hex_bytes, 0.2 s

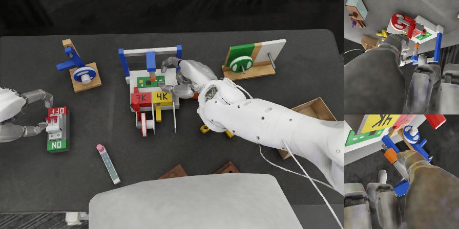R -26 730 406, -78 60 18, -18 5 -98, 31, tips -41 -73 200, -38 -112 197, -16 -72 106, 1 -77 95, 21 -84 84. L -291 611 242, 37 91 19, 14 -26 96, 33, tips -46 74 198, -44 116 198, -17 71 106, 1 78 96, 18 81 87. Camera 840, 0 93 37, 100 0 0

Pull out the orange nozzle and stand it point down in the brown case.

7FC7FF80C7FF80280DA5D800800800800800800800800800800800800800800800800800800800800800A48800800800800800800800800800800800800800800800
